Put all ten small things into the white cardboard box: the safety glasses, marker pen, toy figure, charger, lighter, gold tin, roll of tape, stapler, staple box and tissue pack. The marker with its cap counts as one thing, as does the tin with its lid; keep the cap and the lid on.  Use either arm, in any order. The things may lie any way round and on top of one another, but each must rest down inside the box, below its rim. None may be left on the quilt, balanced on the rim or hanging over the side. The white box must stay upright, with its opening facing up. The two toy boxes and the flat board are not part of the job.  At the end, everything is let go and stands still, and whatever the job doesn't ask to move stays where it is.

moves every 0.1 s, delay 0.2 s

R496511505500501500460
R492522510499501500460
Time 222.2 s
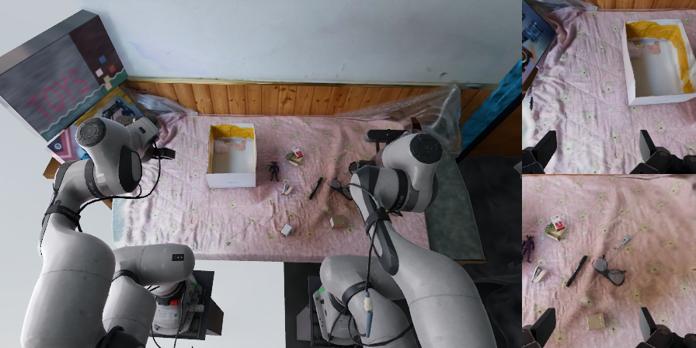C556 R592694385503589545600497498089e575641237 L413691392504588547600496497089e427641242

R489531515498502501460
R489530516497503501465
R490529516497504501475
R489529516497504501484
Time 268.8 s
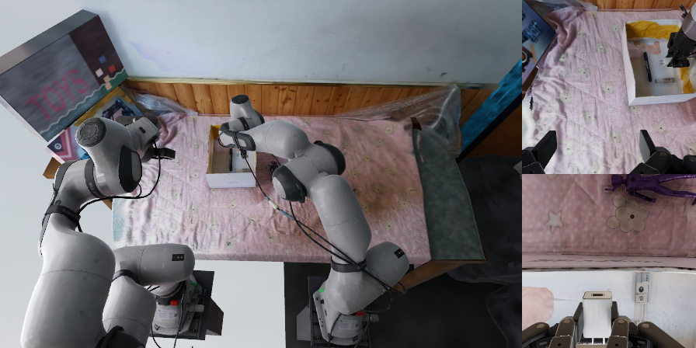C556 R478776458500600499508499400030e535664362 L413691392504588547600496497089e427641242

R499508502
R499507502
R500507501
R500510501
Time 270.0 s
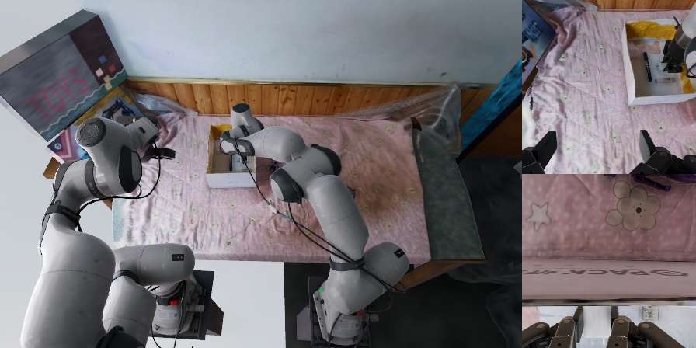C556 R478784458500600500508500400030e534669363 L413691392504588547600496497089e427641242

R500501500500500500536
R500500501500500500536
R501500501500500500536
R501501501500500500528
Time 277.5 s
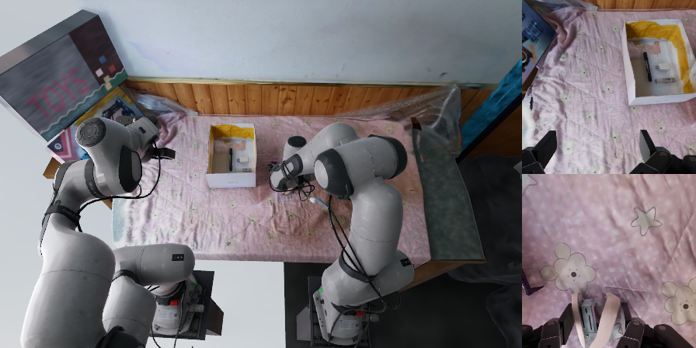C556 R533787417500600500593500463049e560632347 L413691392504588547600496497089e427641242

R500501500500500500465
R500501500500500500466
R500501500500500500466
hold
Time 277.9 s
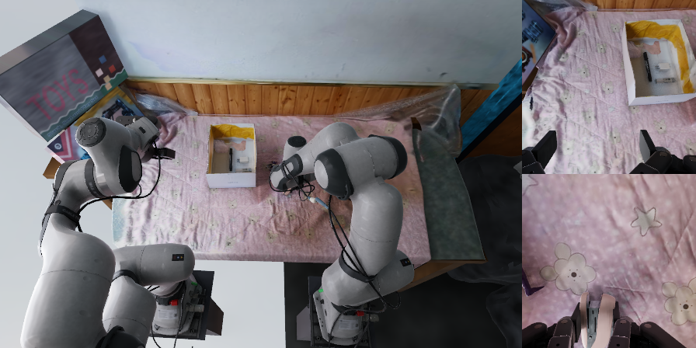C556 R533787418500600500593500463034e560632347 L413691392504588547600496497089e427641242

hold
hold
hold
hold
hold
hold
R500500500
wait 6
R500494500
R500488500
R500472500
R501460499
R501471497
R500490497
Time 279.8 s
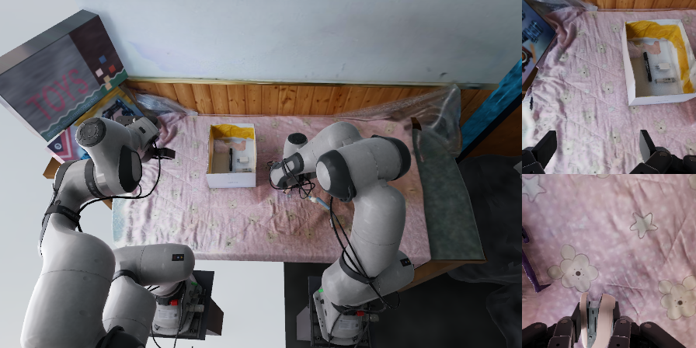C556 R533778418500600500593500463034e561630344 L413691392504588547600496497089e427641242

R499504498
hold
R499495500
R499495500
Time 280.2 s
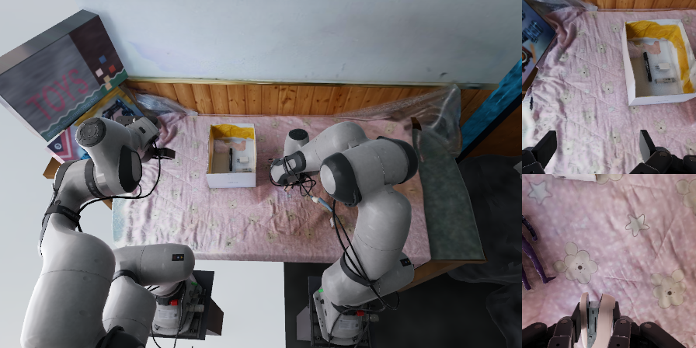C556 R533777418500600500593500463034e562627341 L413691392504588547600496497089e427641242

R500496499
R500496499
R500496499
R500496499
R500496499
R500498499
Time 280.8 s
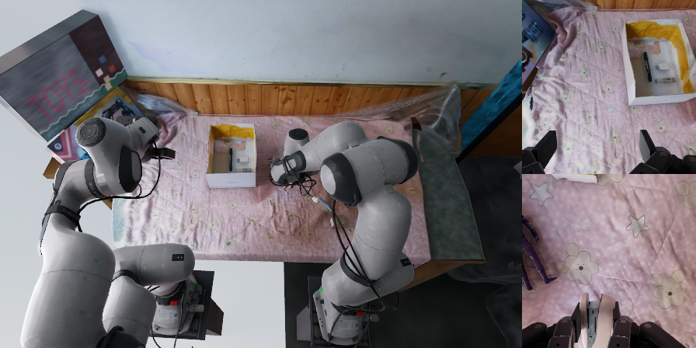C556 R533776418500600500593500463034e562627340 L413691392504588547600496497089e427641242

hold
hold
hold
hold
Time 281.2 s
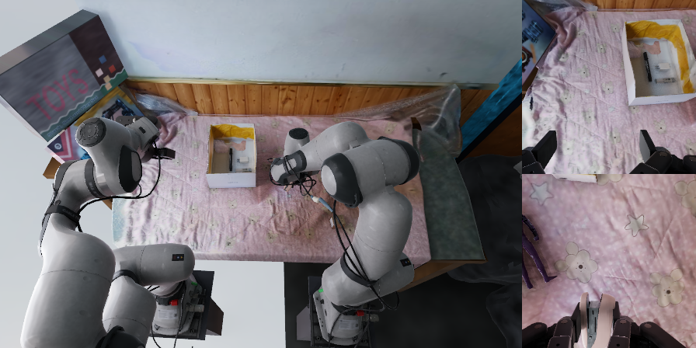C556 R533776417500600500593500463034e562626339 L413691392504588547600496497089e427641242

R490490502
R481481504500499500490
R475474504500497500490
R476475504499496499490
R478478504499496499490
R477477505500496499490
